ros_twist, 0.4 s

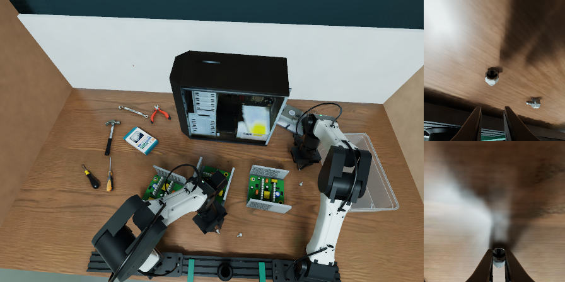R 389 -299 14, -26 -2 -97, 5 -100 0, 10. L 122 40 46, -36 -33 -87, 69 -72 -1, 17. Camera 6 48 870, 50 3 -87, 6 -100 0

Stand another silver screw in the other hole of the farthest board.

right_twist: {linear: {x: 0.000, y: 0.000, z: 0.000}, angular: {x: 0.00, y: 0.00, z: 0.00}}
right_gripper: {position: 0.007}
left_twist: {linear: {x: 0.000, y: 0.000, z: 0.000}, angular: {x: 0.00, y: 0.00, z: 0.00}}
left_gripper: {position: 0.018}
